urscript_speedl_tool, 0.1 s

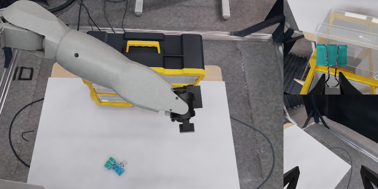R 209 718 -17, 69 37 62, 67 0 -75, 89. L 139 708 313, 21 84 50, -97 25 -1, 20. Camera 948, 0 91 41, 100 0 0

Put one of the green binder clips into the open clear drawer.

speedl(in_tool([0.000, 0.000, 0.000, 0.00, 0.00, 0.00]), a=5) # right
rq_move(0) # right
speedl(in_tool([0.029, 0.037, 0.075, -0.04, 0.24, -0.05]), a=5) # left
rq_move(215) # left
